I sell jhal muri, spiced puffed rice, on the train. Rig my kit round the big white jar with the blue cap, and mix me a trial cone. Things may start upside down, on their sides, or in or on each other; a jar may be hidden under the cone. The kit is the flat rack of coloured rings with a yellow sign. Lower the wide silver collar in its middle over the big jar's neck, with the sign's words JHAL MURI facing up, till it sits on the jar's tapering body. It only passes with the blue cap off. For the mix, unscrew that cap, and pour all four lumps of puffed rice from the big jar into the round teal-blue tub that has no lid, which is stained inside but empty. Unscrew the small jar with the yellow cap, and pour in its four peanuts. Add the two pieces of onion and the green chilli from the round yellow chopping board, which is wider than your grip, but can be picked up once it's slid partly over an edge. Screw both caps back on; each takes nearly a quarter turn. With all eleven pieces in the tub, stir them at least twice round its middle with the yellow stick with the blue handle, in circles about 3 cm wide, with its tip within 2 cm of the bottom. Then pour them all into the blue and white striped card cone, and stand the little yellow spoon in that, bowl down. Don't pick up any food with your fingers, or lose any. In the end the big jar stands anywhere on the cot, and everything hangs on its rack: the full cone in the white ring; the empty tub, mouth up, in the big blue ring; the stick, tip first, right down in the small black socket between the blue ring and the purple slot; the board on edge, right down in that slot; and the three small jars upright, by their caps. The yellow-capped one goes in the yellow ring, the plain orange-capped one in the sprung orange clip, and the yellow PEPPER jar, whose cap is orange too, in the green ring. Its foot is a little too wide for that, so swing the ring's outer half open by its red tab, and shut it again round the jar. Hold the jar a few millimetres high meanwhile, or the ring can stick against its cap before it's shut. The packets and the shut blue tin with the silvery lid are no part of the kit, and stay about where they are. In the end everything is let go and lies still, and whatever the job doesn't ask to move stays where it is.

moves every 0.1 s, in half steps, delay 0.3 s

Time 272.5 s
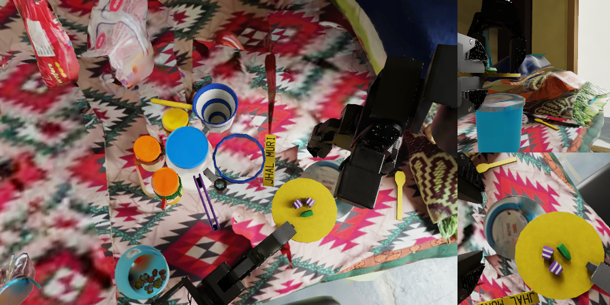C569 R554673308500600500407500536062e628586270 L528671278578499563500600501005e407635206

L437496459
L437500459
L437502461
L435504461
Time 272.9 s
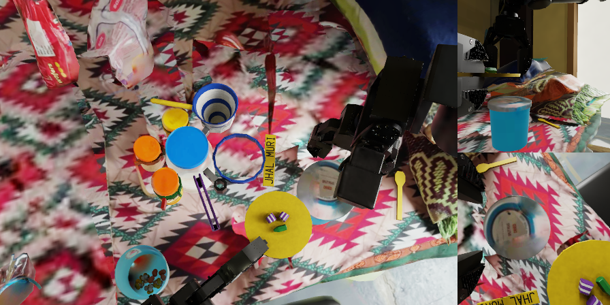C569 R554673308500600500407500536062e628586270 L515669271578499563500600501005e399626200

L435506461
L435508459
L435512459
L437514461
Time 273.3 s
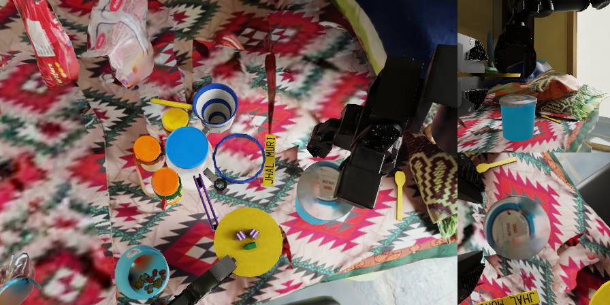C569 R554673308500600500407500536062e628586270 L502669264578499562500600502005e392616194

L439524464
L439530464
L442534466498502502496
L444538467
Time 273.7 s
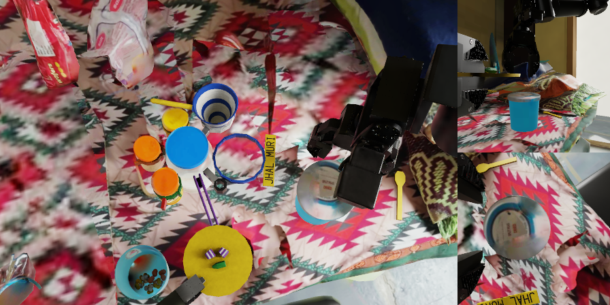C569 R554673308500600500407500536062e628586270 L491670258578499562501600502005e389609190

L444542467
L448542468
L466530478
L473524482
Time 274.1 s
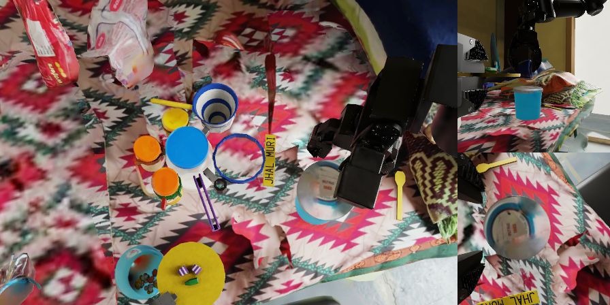C569 R554673308500600500407500536062e628586270 L479677251579498562501600502005e388606188

L475522482
L475524482
L481518485
L485514486
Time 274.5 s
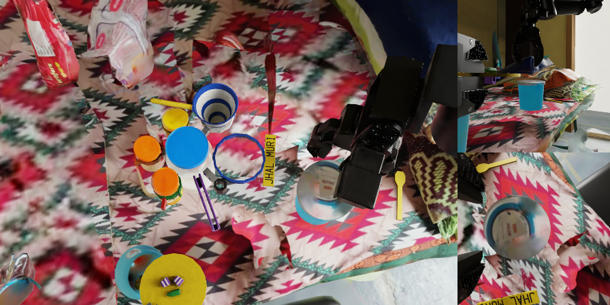C569 R554673308500600500407500536062e628586270 L472682247579499562500600501005e388606187

L489512487
L490512490
L490512490
L490512490
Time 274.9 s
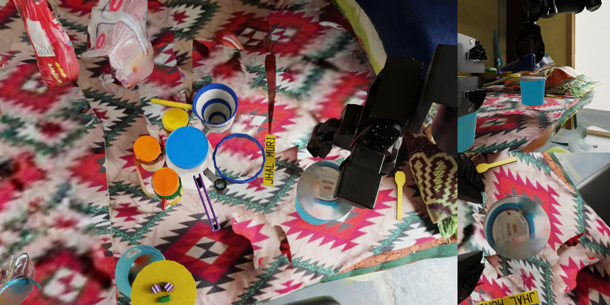C569 R554673308500600500407500536062e628586270 L469685246579499562500600501005e388606187

L492510490
L495506493
L499504494
L501502494
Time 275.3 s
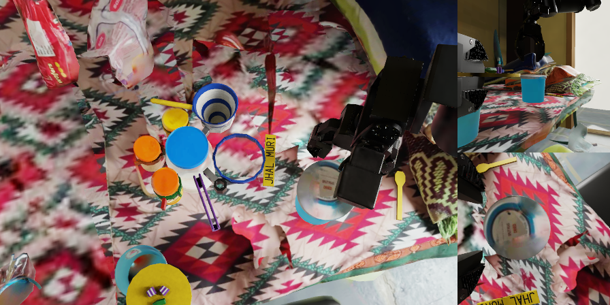C569 R554673308500600500407500536062e628586270 L467686244579499562500600501005e389607187

L501502496
L501502496
L501502496
L501502496
L501502496
L501502496
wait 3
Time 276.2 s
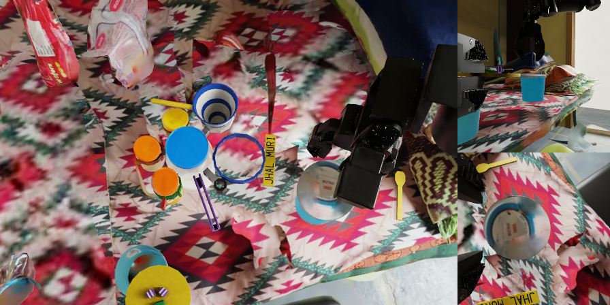C569 R554673308500600500407500536062e628586270 L467687244579500562500600501005e389607187

hold
L498500500490500492496
L496500501479500483496
L495498505475500482496
L494498509475500482496
L494498509477500483496
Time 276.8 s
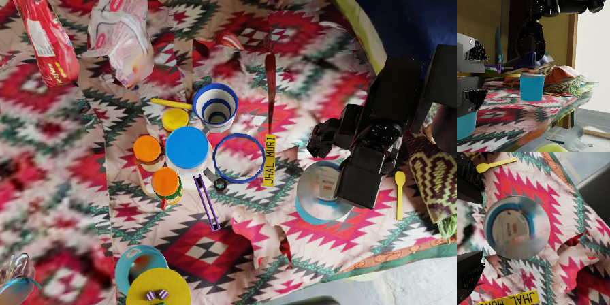C569 R554673308500600500407500536062e628586270 L467687243579500562506600492005e389607187

L494498509479500483496
L496494509481500483496
L495494511483500486496
L495494511483502486496
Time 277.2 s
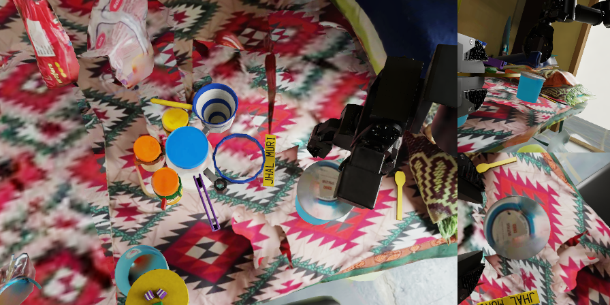C569 R554673308500600500407500536062e628586270 L466687243579500562519595475005e388607189

L496494509483502486496
L493494511483500486496
L494494509483500486496
L496494509483500486496
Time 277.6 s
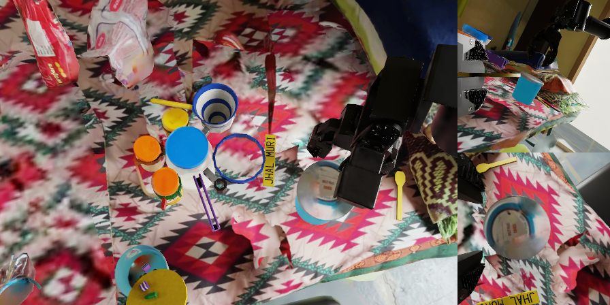C569 R554673308500600500407500536062e628586270 L465686244579500561529588462005e389608190

L495494511483500486496
L495494511483500486496
L494494509482500488496
L494494509483500486496
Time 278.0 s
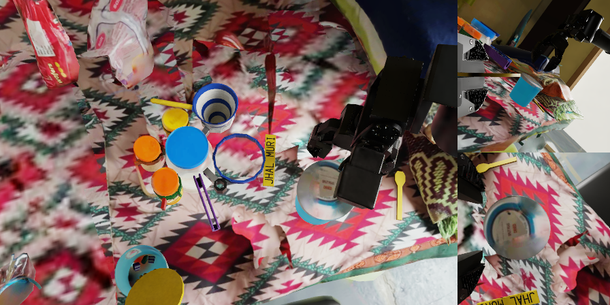C569 R554673308500600500407500536062e628586270 L464685245579500562537580452005e389609191

L493494511481500485496
L493492511479502485496
L491490512479500483496
L491490514480500481496
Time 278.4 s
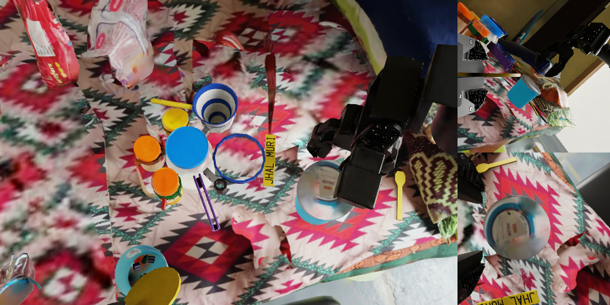C569 R554673308500600500407500536062e628586270 L463684247579500562545568442005e389610193

L491492512478500481496
L491492512479500483496
L493492511481502485496
L496494509488502491496
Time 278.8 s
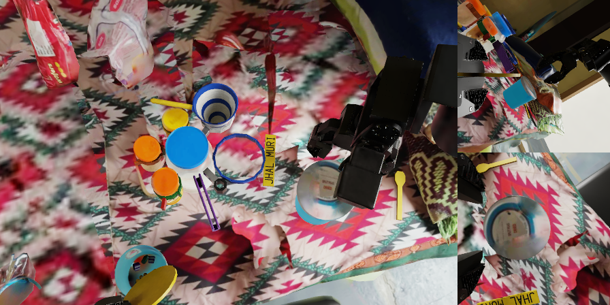C569 R554673308500600500407500536062e628586270 L462683249579500562553551433005e390612195

L494496507493500494496
hold
hold
hold
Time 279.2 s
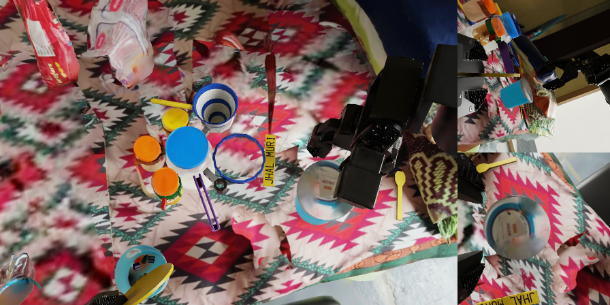C569 R554673308500600500407500536062e628586270 L460682251579500562557538427005e391614197

hold
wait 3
R497500505498502500480 L502488500
R493500513498504502480 L502476500
R492500519500506502484 L496470499
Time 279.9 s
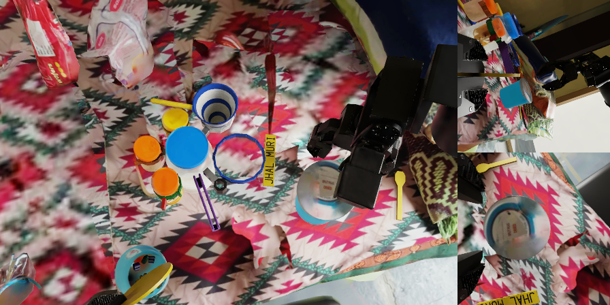C569 R554673308500600500407500536062e628587270 L460682251579500561557537427005e391613197

R492500519500506502493 L496470499
R490500516499506504500 L496470501
R492500519499506504500 L498470502
R492500519500506502500 L496470501
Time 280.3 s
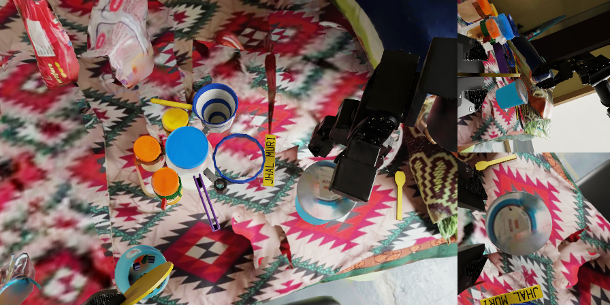C569 R552673310499600499408500538043e626587272 L461676251579500561557537426005e389610195

R492502517500506502500 L498470500
R490502516500506502500 L496472499
R492502517498508502500 L498472500
R490500516497508503500 L498470502
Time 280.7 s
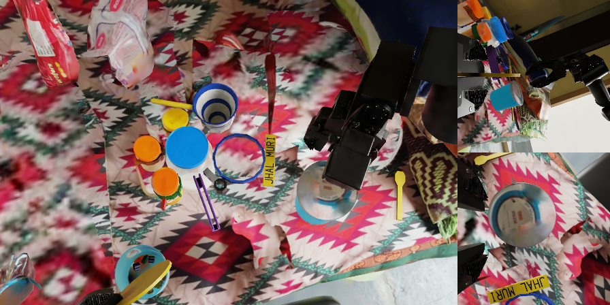C569 R551673313497600498409498541043e625587273 L461671251579500561557537426005e387605192

R492502517499506504500 L498470502
R492502517500506502500 L496470501
R493502515498506502500 L496470499
R492502517497506503500 L498470502
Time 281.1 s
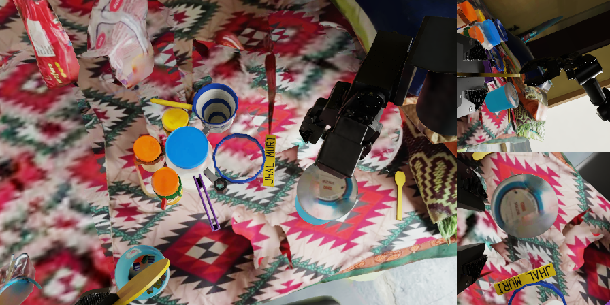C569 R548673316495600497411497545043e623587275 L461665251579500561557537426005e386600190

R495504515499506504500 L498472502
R490504516499508504500 L499472504502500502496
R487502520497510503500 L499472504501502504496
R486502524497510503500 L501468506501504506496
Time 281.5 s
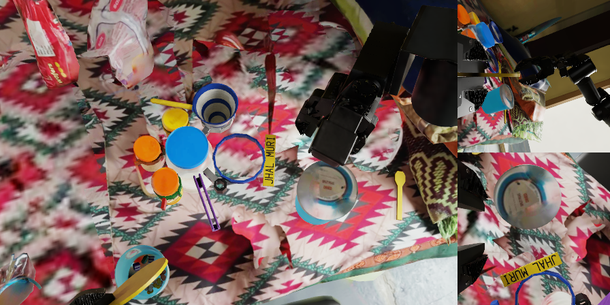C569 R546673320493600497413495549043e621588277 L461659251579500561557537426005e385594186

R488502524497510503500 L500468508501502506496
R488504524497510503500 L500468508501502504496
R492504517500506502500e491514504 L499478504
R492502517500506502500e491516504 L500486508503504507496
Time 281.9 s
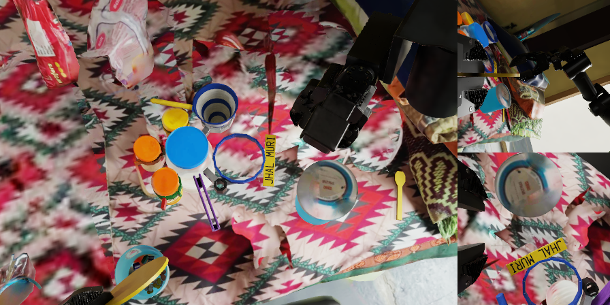C569 R543673324490599495416494554043e619588279 L462653251581502559554538425005e385589183

R487504520497510503500 L506492510502508511496
R484502527497512505500 L507488516502508511496
R486502528497512505500 L507488516502508511496
R491502521497508503500 L504490511502506509496
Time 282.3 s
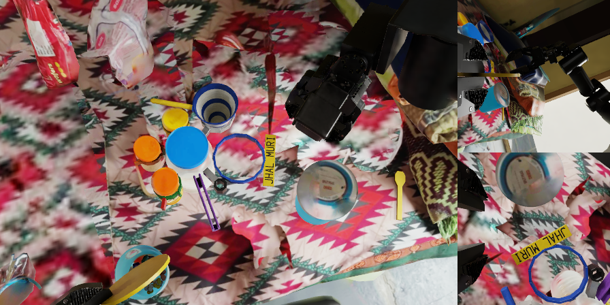C569 R541673327488599495418493557043e617590280 L463650252582505556550540423005e385586181

R492504519497508503500 L505494513502508511496
R487504522497512505500 L509498514501512515496
R484504525497512505500 L510496519502512517496
R486504524497512503500 L508496518503512515496
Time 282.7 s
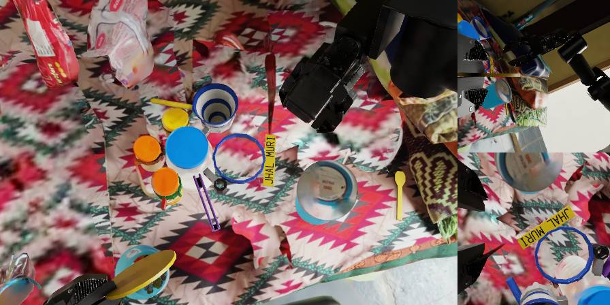C569 R538673332484598493423492563043e614591283 L465649254586512550541544420005e385583180

R486504524497512505500 L510496521503512515496
R484502525497514505500 L512498521502514517496
R486502526497514505500 L514496520502514517496
R487502520497510505500 L510494519501510513496
